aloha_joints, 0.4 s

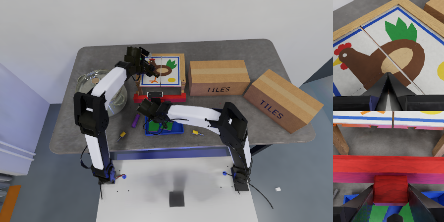R joints 63 115 87 -33 43 52, 329 58 111, 74 -2 -67, -2 -100 0, 40. L joints -19 112 95 -24 16 16, 507 84 171, 56 -49 -67, -66 -75 0, 0. Camera -117 22 862, 47 0 -88, -3 -100 -2
[-0.326, 1.963, 1.651, -0.417, 0.286, 0.288, 0.00, 1.092, 2.008, 1.514, -0.573, 0.745, 0.907, 0.45]

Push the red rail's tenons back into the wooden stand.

[-0.330, 1.989, 1.664, -0.414, 0.298, 0.297, 0.00, 1.075, 2.021, 1.533, -0.552, 0.776, 0.896, 0.00]
